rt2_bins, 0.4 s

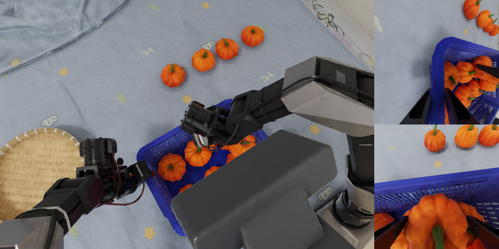R 337 -135 80, 31 -4 -95, -15 -99 -1, 88. L 324 72 90, -3 -54 -84, -3 -84 54, 17. Camera 176 46 747, 31 -20 -93, -54 -84 0

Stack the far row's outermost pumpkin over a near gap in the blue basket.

0 131 123 153 127 126 128 16 128 128 128 128 128 128 255
